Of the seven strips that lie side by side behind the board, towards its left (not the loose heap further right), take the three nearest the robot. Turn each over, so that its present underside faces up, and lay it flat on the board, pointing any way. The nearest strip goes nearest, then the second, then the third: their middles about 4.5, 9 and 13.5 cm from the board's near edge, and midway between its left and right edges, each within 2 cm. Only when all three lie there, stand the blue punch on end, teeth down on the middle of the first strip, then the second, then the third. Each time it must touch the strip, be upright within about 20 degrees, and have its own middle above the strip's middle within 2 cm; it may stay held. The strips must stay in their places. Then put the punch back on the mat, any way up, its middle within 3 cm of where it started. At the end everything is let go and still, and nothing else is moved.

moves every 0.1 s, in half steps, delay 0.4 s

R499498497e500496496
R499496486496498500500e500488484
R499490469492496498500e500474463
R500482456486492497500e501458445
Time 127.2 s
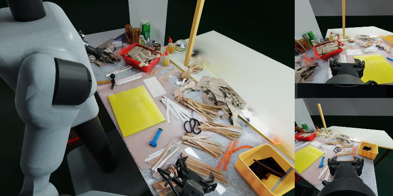C548 R547644301549559565580500440090e423622266 L443645469576561523530498405090e322598393

R500476447481488496500e505440430
R504466445480484495500e511424416
R507458447478482494500e517408409
R511450456478478494500e527392407
R516442472478472494500e543378407
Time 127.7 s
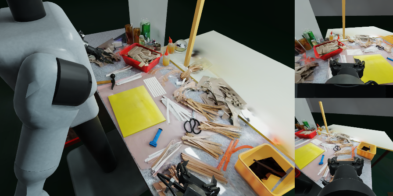C548 R546641295547561563582495443090e423616258 L443645469576561523530498405090e322598393

R521440491478466494500e561368413
R526440519481460496500e580362424
R526444552485456498500e600360437
R523452585490452501500e620364455
R515466619497450505500e637374474
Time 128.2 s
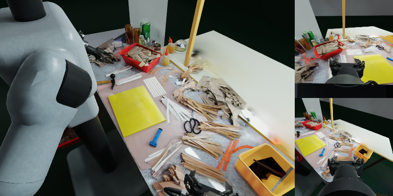C548 R549628286539568562591482462090e430592238 L443645469576561523530498405090e322598393

R504482647504448509500e652392496
R486498671511446513500e663416517
R469512689519448520500e668446536
R446522701526452526500e666478553
R427528705533456530500e658510566
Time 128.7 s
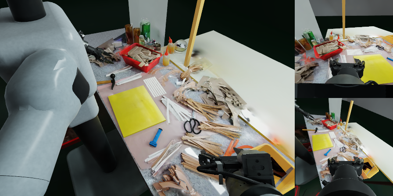C548 R554614306515571569598479500090e456562227 L443645469576561523530498405090e322598393

R412528700539462536500e643540576
R400524692545470542500e626568583
R398520676545478546500e601592585
R400516660547486552500e573616583
R408512641546494553500e547628579
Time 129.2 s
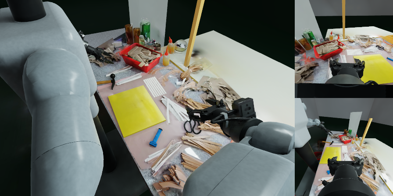C548 R544614352473550582593491536090e492555236 L443645469576561523530498405090e322598393

R426508622545504555500e521632572
R443506601540510555500e497632565
R458510582536514555500e477626556
R474512566531518550500e462616550
R486520549526520547500e453604542
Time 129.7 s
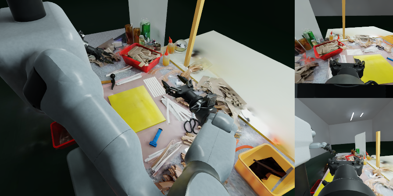C548 R523614392453498588588509547090e512577255 L443645469576561523530498405090e322598393

R496522535522522542500e449588533
R500524525516520537500e448574526
R502524517513516530500e454558520
R504518509509512521500e464540514
R502514505505508512500e479524509
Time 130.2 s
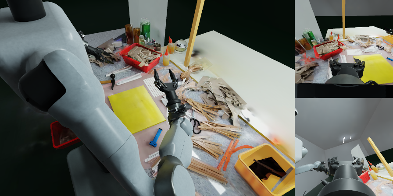C548 R517616409477456587586534539090e507604267 L443645469576561523530498405090e322598393

R501506503502504505500e491510504
hold
hold
hold
hold
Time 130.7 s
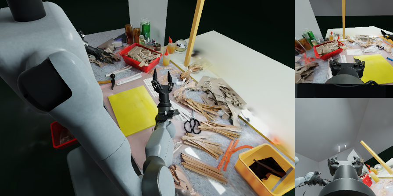C548 R518620412496446584582546534090e498615271 L443645469576561523530498405090e322598394

R500500500500500500494 L513504501502508505494
R500500500500500500494 L525508500506516510494
R500500500500500500491 L545512502510524515490
R500500500500500500494e479514500 L556518502510530519493e502484658
R500500500500500500491e475518500 L564518504510532519490e515472681
R503500499502502501494 L562522505509532521493
R500500500500500500491 L562524505509530521489
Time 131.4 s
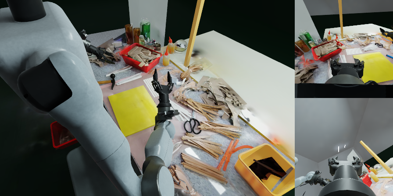C548 R518620412496447584582547533085e498615271 L446646470575564519523502403084e322597404

R500500500500500500494 L561524507510532522492e565398693
R500500500500500500491e479514500 L557526505512532523489e588392677
R500500500500500500494e478516499 L557526509513530521493
R503500499500500500491 L555528508510532522490
R500502500500500500494 L552528513512532523493e609476580
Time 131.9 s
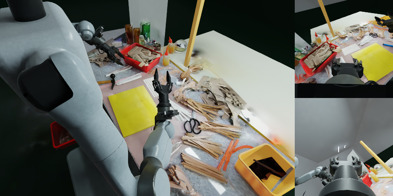C548 R518620412497446584582547533073e495617271 L462650470566575505494512401070e329587446

R500500500500500500491 L560532511512534523490e615496570
R500500500500500500494 L571536517516540528493e642478578
R500500500500500500491e479512500 L573548525520544534489e675456585
R500500500500500500493e477514501 L576558532524552539493e697456582
R501500498502500501491 L572570543529558542490e710456575
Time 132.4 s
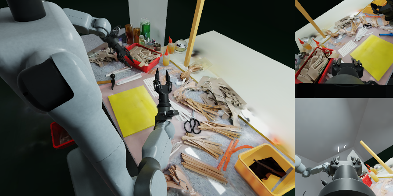C548 R518620412497446584582547533062e493619271 L475656469554584496469516406055e350571476

R498502499500500500494 L566576558534560545493e713456563
R500500500500500500491 L552580566537558544489e702456545
R500500500500500500494 L537576565534552538492e674466525
R500500500500500500491 L520566546522536526490
R500500500500500500494 L501564519510526522493
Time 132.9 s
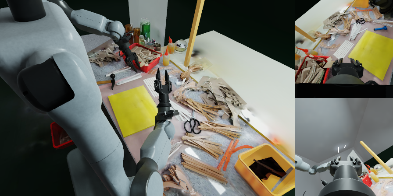C548 R518620412497446584582547533049e490620271 L486665465541590487447513416041e372573485

Re484508500 L502540508506516513495
R500500500500500500493e484510500 L505530507506512510493
R500500500500500500494 L502532505506514510494
L503532502504516509500
L502526505504512509500
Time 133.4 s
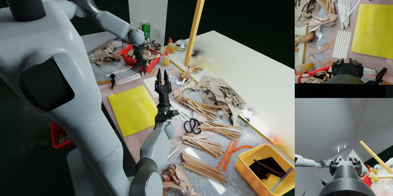C548 R518620412496446584582547533038e490621271 L493682473514599495418509444027e405569489

L502520505503508506500
L502514504504508505500
L500512504504506505500
Re487508499 L500512500502506505500
Re486508501 L502510501502506505500
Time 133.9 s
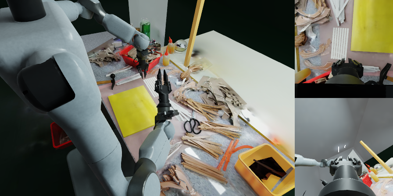C548 R518620412496446584582547533033e488622271 L493689474506600498411504454021e414571488

L501512503502506504500
L502510501502506504500
L501506503
L500504500
hold
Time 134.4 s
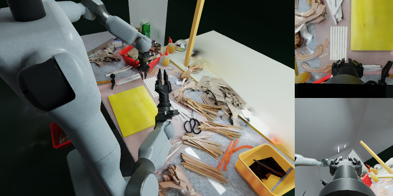C548 R518620412496446584582547533033e487623272 L494692474501600500409501460021e419571486

hold
hold
hold
L502510501
L502516501
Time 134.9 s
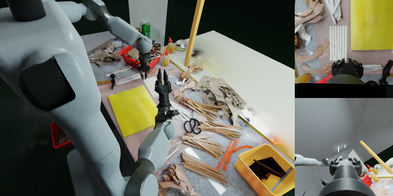C548 R518620412496446584582547533033e487623272 L494693474500600501408500461021e421572486

L502516501
L502512501
L502510501
L500510500
L500510500
L499508497
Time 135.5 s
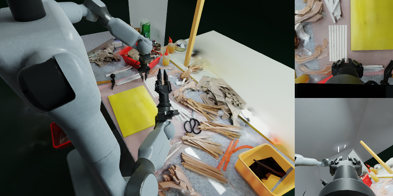C548 R518620412496446584582547533033e486623272 L494696474500600501408500461021e422573485

L498506499
L497506498
L495504497500496500500
L495504497500496500487
L495504497500498500487
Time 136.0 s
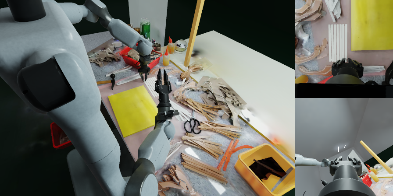C548 R518620412496446584582547533033e486623272 L494697475500600501408500461020e422574485

L495504497500498500491
L495504497
L497504498
L497502498
L497502498
L497502498
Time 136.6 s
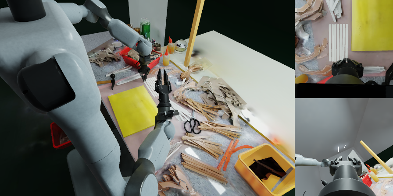C548 R518620412496446584582547533033e486623272 L494697475501600501409501459011e421574485

L497502498
L497502498
L497502498
L497502498
L497502498
L497502498
L497502498
L497502498
L497502498
L497502498
L497502498
L497488498
L497474498
L503458502489498499490
L512448502480496495490
L511434509476494493490
L512422507473492491490
L514434508479494493490
L516436500479494493490
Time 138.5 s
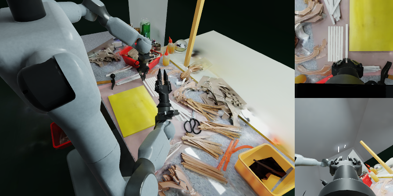C548 R518620412496446584582547533033e486623272 L492693472499600495409497458011e419572486

L518430485473494494490
L519438495481492494490
L521442487479492493490e483504502
L520438468473494494490e484508500
Re490506501 L521448475478494494490
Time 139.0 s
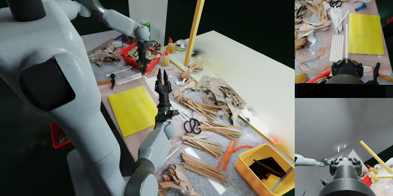C548 R518620412496446584582547533033e486623272 L493678470504596472411490455011e411568489

Re488506500 L523452472478494494490
L522448462473494494490
L520456468478494494490
L520458468478494494490
L524454458473494494490
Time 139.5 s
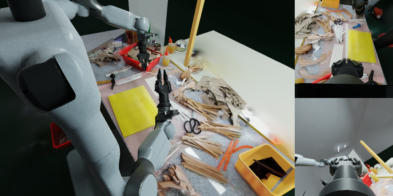C548 R518620412496447584582547533033e486623272 L496665463509587452413483453011e407569489

L521460466478494494490
L521460463478494494490
L525454452473494494490
L522462462480496495490
L522462462478496494490
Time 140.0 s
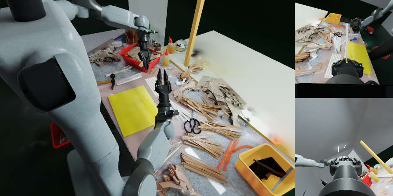C548 R518620412496446584582547533033e485623272 L500654452515574434415476453011e407571489

L525454452472494493490
L521464459478494494490
L521464459480494495490
L524454449473494494490
L520464456478496494490
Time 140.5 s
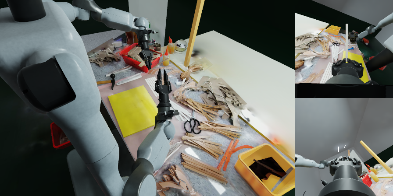C548 R518620412496446584582547533033e485624272 L505645441522557420417468455011e406574488

L520464456478496494490
L524454449473494494490
L520464456478496494490
L518468460478496494490
L521464463475494495490
